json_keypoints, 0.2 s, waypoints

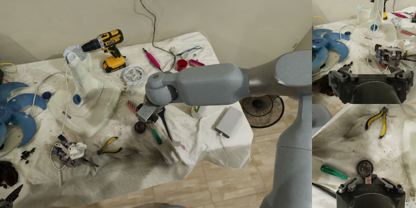R 474 21 53, 14 26 -96, 71 65 27, 14. L 299 475 165, 75 -28 -60, -36 -93 -1, 102. Camera 95 33 846, 50 -10 -86, -19 -98 0
{"right": {"points": [458.3, -9.9, 168.2, 462.5, 9.7, 48.7, 486.5, 31.7, 57.9]}, "left": {"points": [208.5, 509.0, 236.5, 276.7, 418.0, 164.5, 320.5, 531.7, 165.4]}}

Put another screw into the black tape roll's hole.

{"right": {"points": [489.3, -34.0, 171.8, 491.8, -21.7, 51.3, 514.1, 2.9, 59.0]}}
